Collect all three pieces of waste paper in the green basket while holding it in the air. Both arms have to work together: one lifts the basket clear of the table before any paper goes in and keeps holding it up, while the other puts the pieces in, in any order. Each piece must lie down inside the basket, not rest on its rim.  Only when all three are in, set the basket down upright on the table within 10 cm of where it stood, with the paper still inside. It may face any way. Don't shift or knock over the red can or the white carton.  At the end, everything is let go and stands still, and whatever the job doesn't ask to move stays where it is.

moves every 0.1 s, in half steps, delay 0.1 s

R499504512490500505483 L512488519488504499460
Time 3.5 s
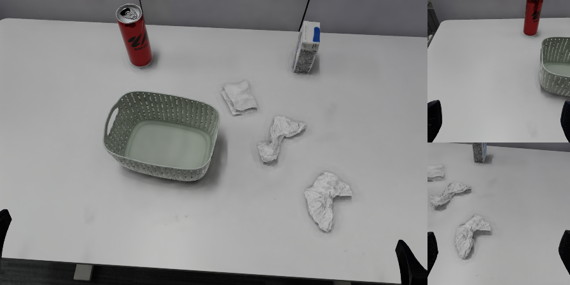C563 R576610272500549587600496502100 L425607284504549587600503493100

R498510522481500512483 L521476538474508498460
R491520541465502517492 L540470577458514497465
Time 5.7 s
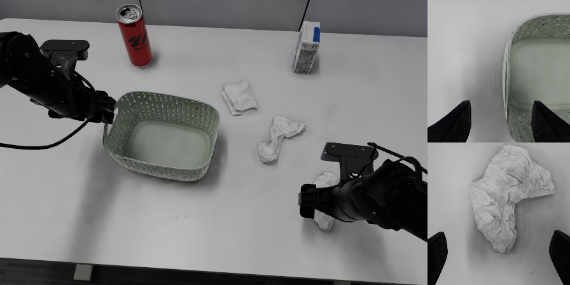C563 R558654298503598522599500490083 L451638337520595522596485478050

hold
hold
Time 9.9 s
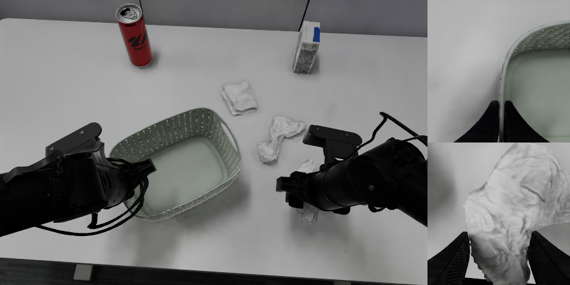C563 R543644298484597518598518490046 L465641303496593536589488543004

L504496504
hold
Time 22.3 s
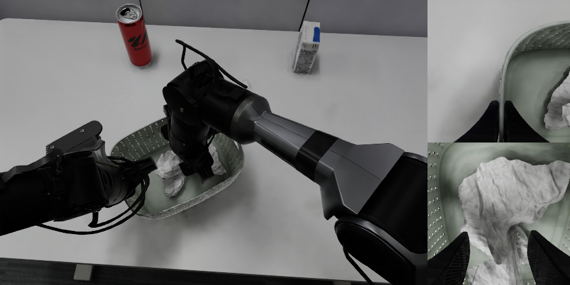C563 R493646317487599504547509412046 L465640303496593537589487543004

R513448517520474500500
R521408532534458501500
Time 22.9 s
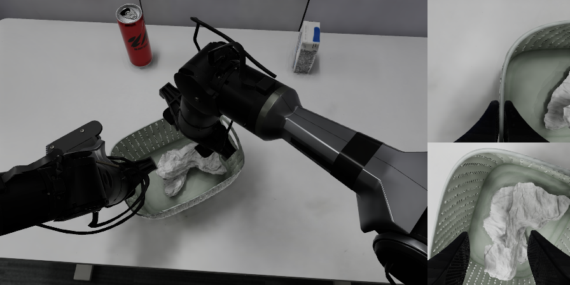C563 R498628325484596522576526440046 L465640303496593537589487543004

R552444598531434487500
R563490605523432482540
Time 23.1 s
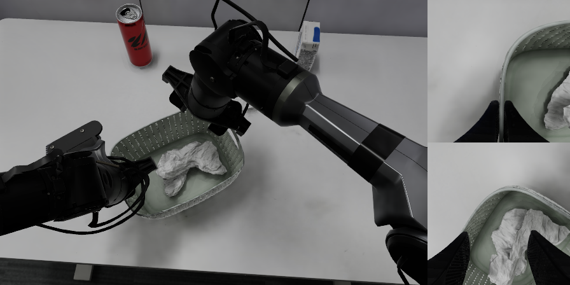C563 R502623333482594528586529458046 L465640303496593537589487543004

R567532607514432475540
R564578597506434471538
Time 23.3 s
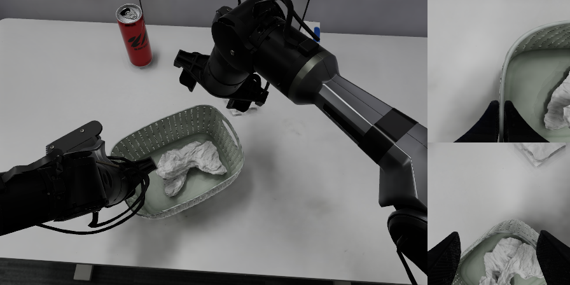C563 R508624342483594529594524476081 L465640303496593537589487543004

R562602589502438470518
R557610578498446472507
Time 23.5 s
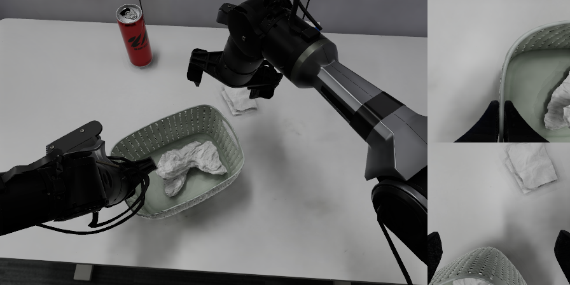C563 R514634349488596525599514493098 L465640303496593537589487543004

R550606572500450476500
R539588561502458480500
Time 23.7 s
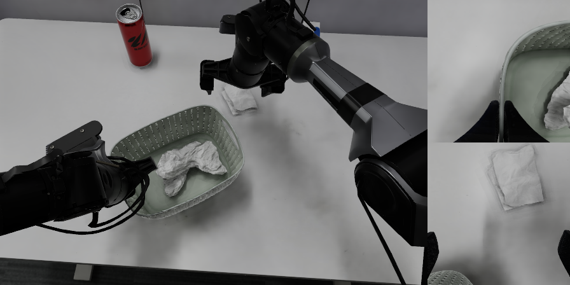C563 R519645354492598521599507508099 L465640303496593537589487543004

R533572555505464484500
R519536541505478492500
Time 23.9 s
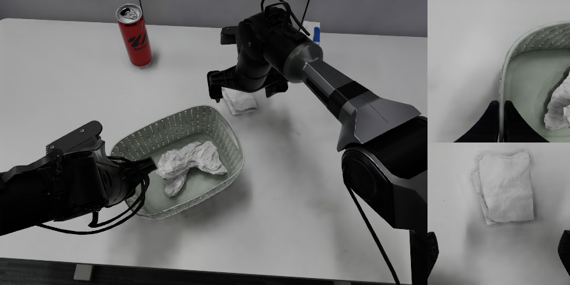C563 R522653357495598519598501519099 L465640303496593537589487543004

R510508527506490498500
R501490518506498501500
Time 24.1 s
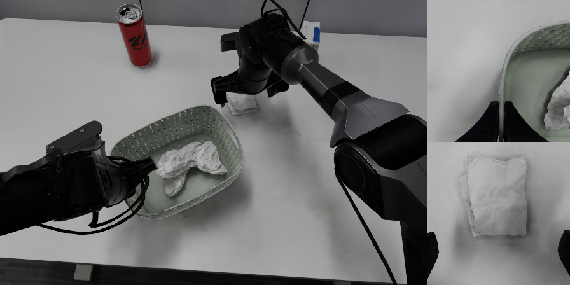C563 R523656359496598518597500523099 L465640303496593537589487543004

R499484516506500501500
R499484514506500501500
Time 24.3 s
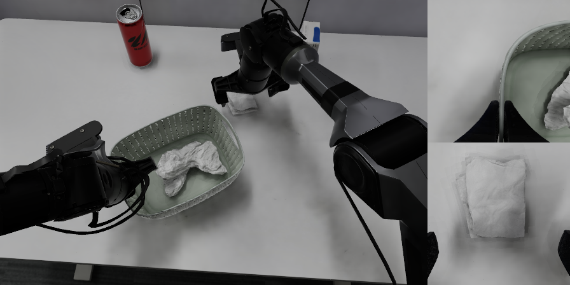C563 R523656359496598519597499523099 L465640303496593537589487543004

R499486512506500501500
R501492508
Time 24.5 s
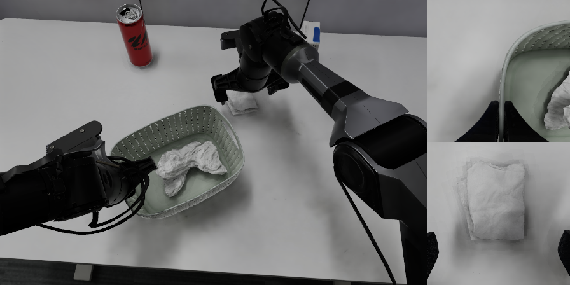C563 R523655360496598520597499523099 L465640303496593537589487543004

R501492508
R500494506
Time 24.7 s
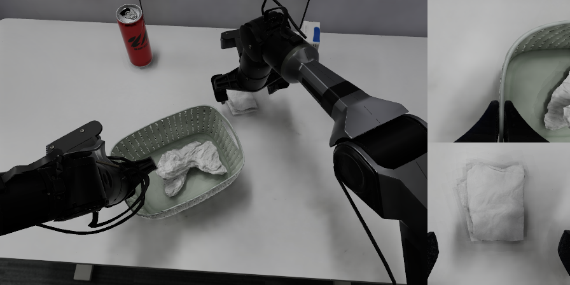C563 R523655360496598520597499523099 L465640303496593537589487543004

R500494504
R500496502
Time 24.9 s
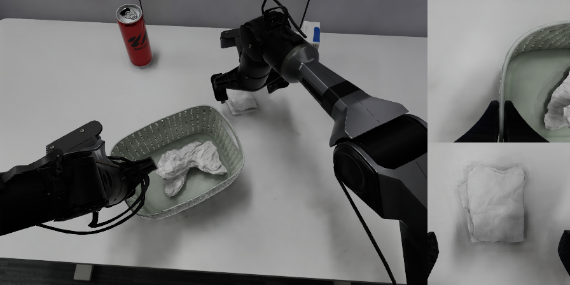C563 R523655360496598521597499523099 L465640303496593537589487543004

R500496502
hold
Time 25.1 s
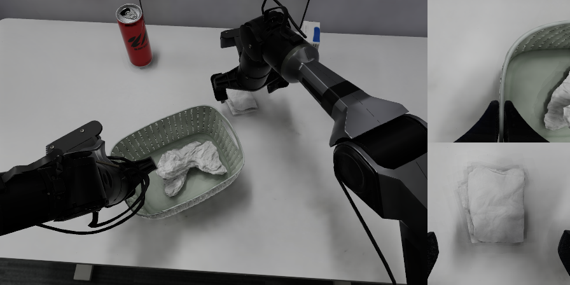C563 R523655360496598521597499523099 L465640303496593537589487543004

hold
R498528498498502500500
R496560498
R496572500
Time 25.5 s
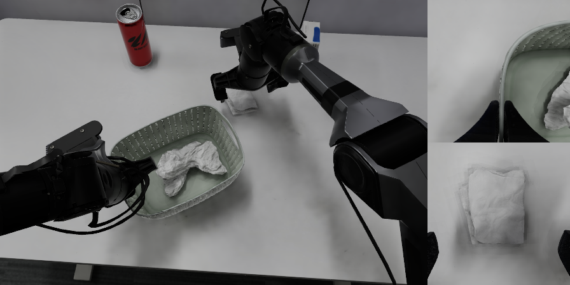C563 R522656361495597522597500523099 L465640303496593537589487543004

R498580500
R502568498494502499500
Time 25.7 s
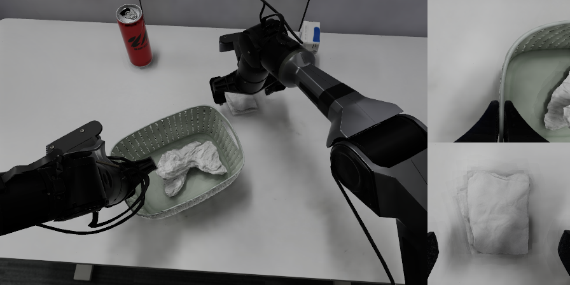C563 R522662362495597522597500524099 L465640303496593537589487543004

R502554496
R503540494
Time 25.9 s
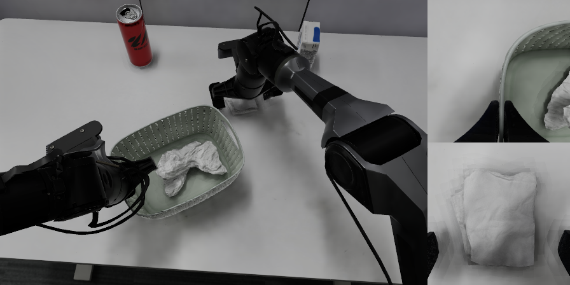C563 R521665362495597522597500524099 L465640303496593537589487543004

R503532492
R503528492
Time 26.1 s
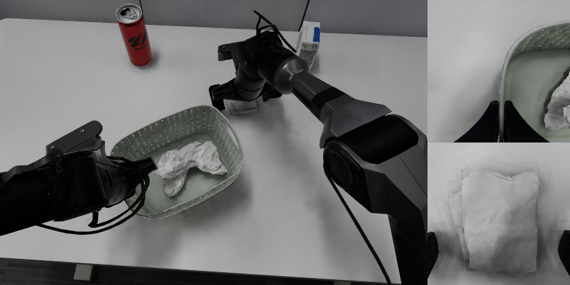C563 R521666362495597522597500524099 L465640303496593537589487543004

R503524492
R503522492496504498460
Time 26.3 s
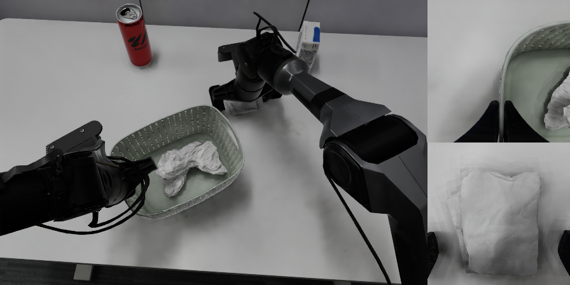C563 R521667362495597522597500524099 L465640303496593537589487543004

R503520492496504498460
R503520492496504498460
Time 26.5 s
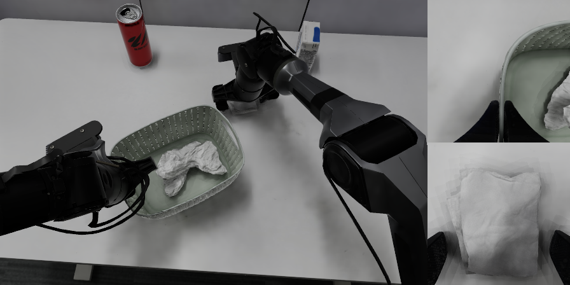C563 R521667362495597522597500523065 L465640303496593537589487543004

R503518492496502498460
R503516492496500498460
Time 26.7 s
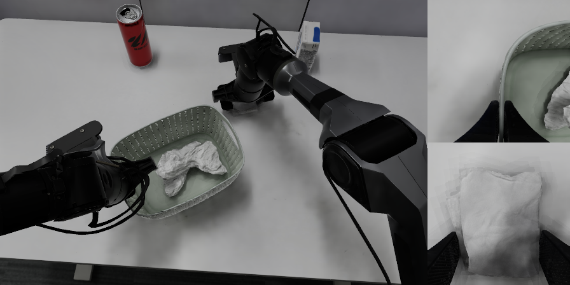C563 R522667362495597522597500523063 L465640303496593537589487543004

R503514492496500498460
R503512494496500498460
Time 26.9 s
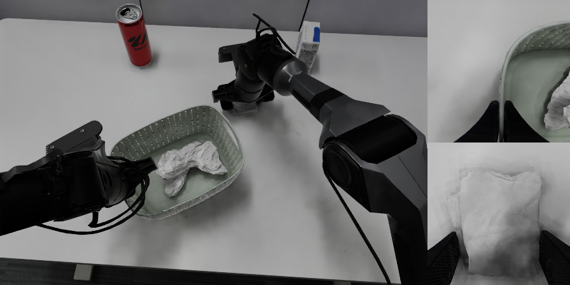C563 R522667362495597522597500523063 L465640303496593537589487543004

R499484488496504502490
R493456483495508508490
R486430477495516514490
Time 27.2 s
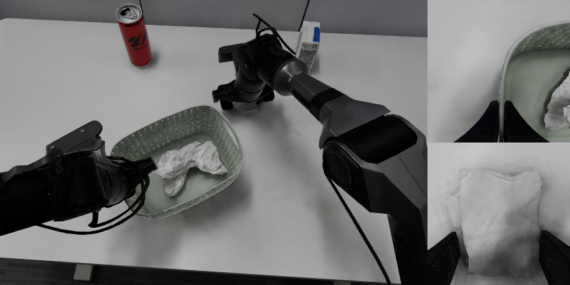C563 R522667362495598522598500522063 L465640303496593537589487543004

R480402478496520520490
R475390484500520522490
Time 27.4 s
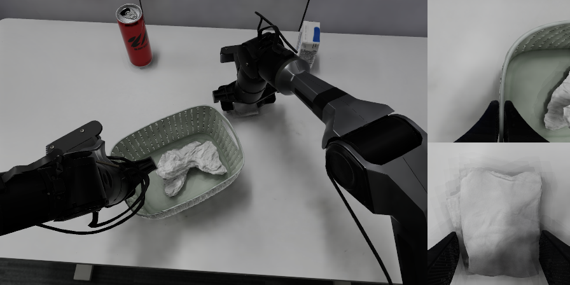C563 R521663358494598518599504516063 L465640303496593537589487543004

R475392488502518524490
R479418494503512518490
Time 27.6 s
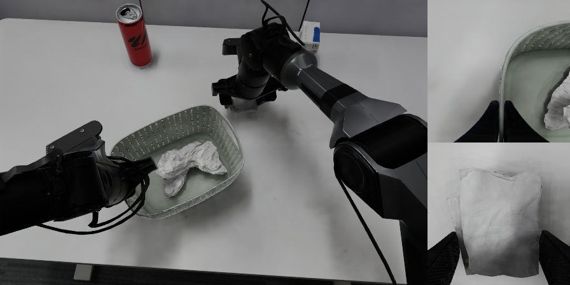C563 R520657357490598518599508511063 L465640303496593537589487543004

R484442499505506512490
R490460501505502508490
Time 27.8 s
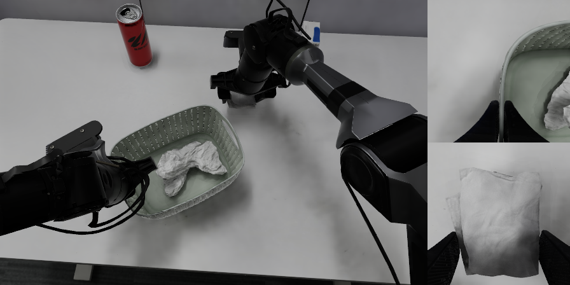C563 R519654357488598518599511508063 L465640303496593537589487543004

R490466503504500506490
R490466503504500506490
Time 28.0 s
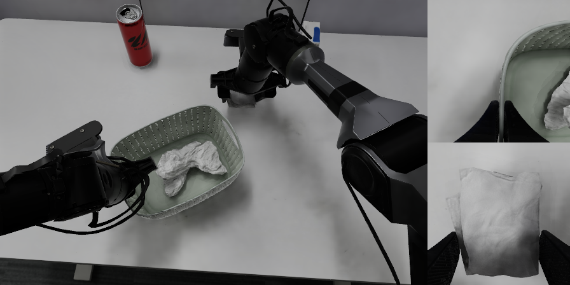C563 R519654357488598518599511508063 L465640303496593537589487543004

R490466503504500506490
R492470503504500504490
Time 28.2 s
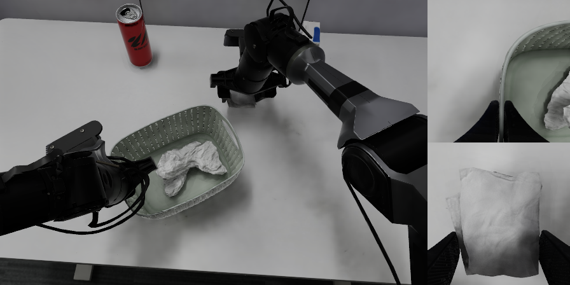C563 R519652357487597518599512508063 L465640303496593537589487543004

R492478505
R494488502
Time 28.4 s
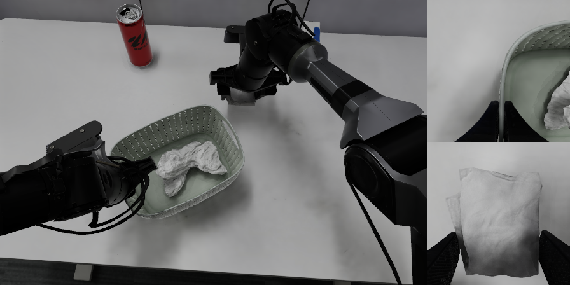C563 R519650357486597520599513508063 L465640303496593537589487543004

R496494500
hold
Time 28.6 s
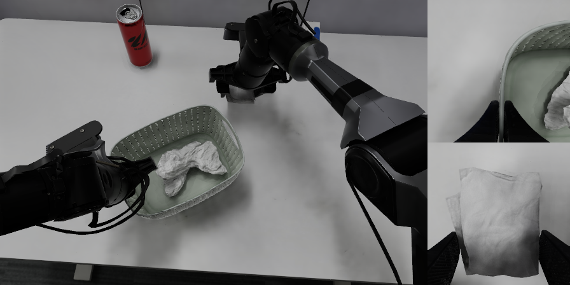C563 R518650357486597520599513508063 L465640303496593537589487543004

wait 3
R489468485499508508490
R480434472497516516490
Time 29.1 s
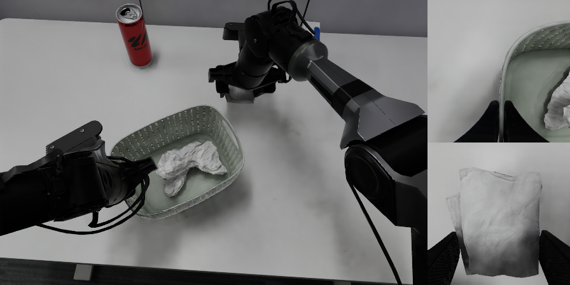C563 R518648357485597520599513507063 L465640303496593537589487543004

R463400447496526524490
R452382428494532529490
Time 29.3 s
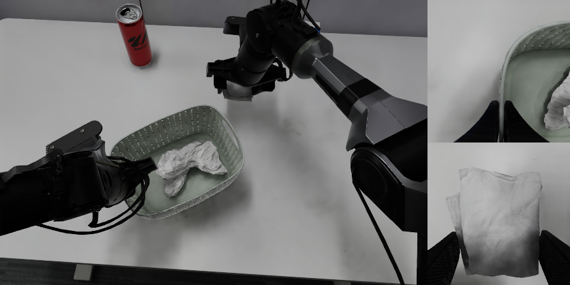C563 R515640354480596522598520500063 L465640303496593537589487543004

R438390405488536529490
R431404389486538527490
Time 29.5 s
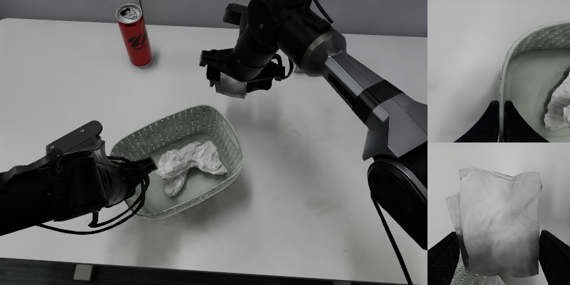C563 R510628348474594523595528491063 L465640303496593537589487543004

R427436374480538524490
R425460364476538520490
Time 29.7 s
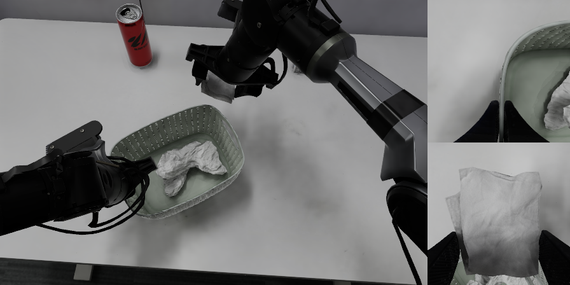C563 R504620338470593523591535479063 L465640303496593537589487543004

R437510371469540509490
R448548380464540499490
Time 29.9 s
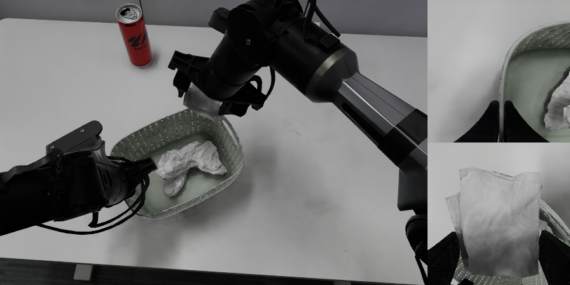C563 R497618326467593519587537467063 L465640303496593537589487543004

R475590422467530487490
R495616458472522478490
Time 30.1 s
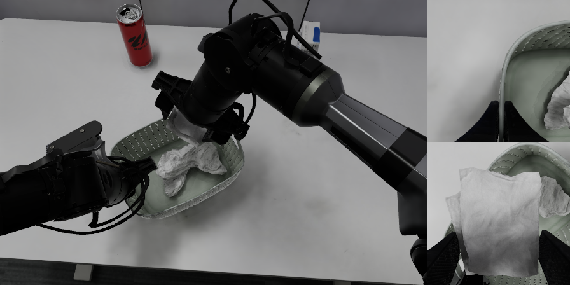C563 R493622317470594513583533455063 L465640303496593537589487543004

R505612488482510473490
R508604501488504473490
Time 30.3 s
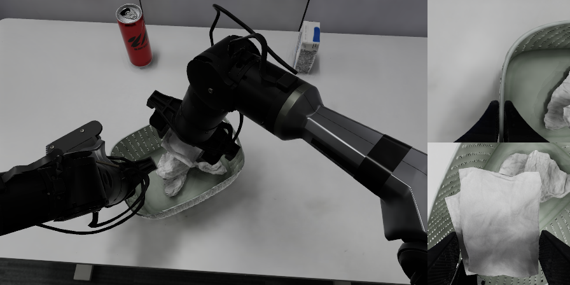C563 R493631316476597508583525449063 L465640303496593537589487543004

R506568503495500482520
R506538503499500490520
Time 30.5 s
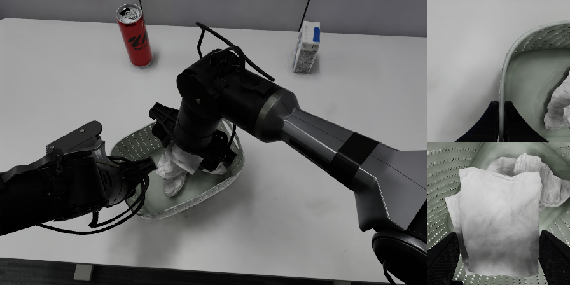C563 R493637316481598505584519449066 L465640303496593537589487543004

R504518504500500494516
R504514504
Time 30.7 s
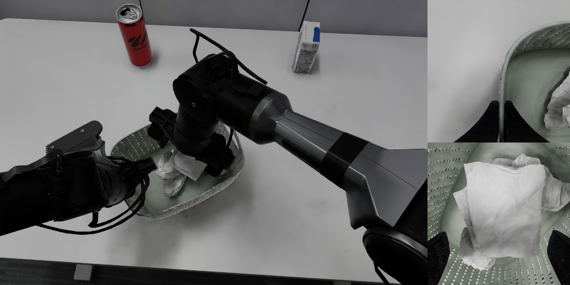C563 R493638316482598505584518449082 L465640303496593537589487543004

R504514504
R506516503
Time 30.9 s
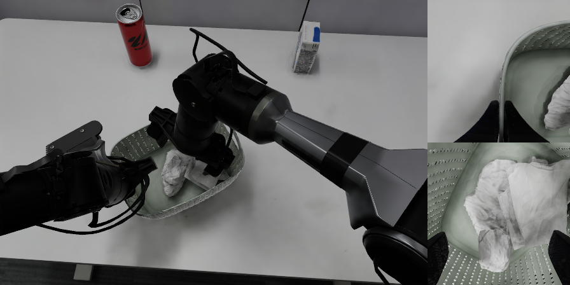C563 R493638316482598506584519449082 L465640303496593537589487543004

R506514501
R504476502510492499500
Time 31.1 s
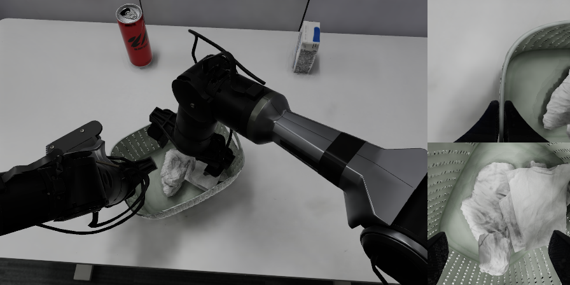C563 R494639316483598506584518449082 L465640303496593537589487543004

R504438504518486504500
R504410502525482508500
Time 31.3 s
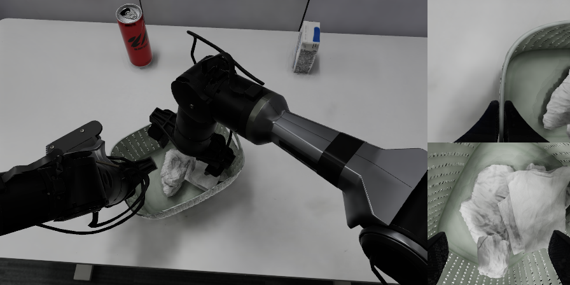C563 R494637316483598508585519451082 L465640303496593537589487543004

R504396502529478510500
R504428500519484506500
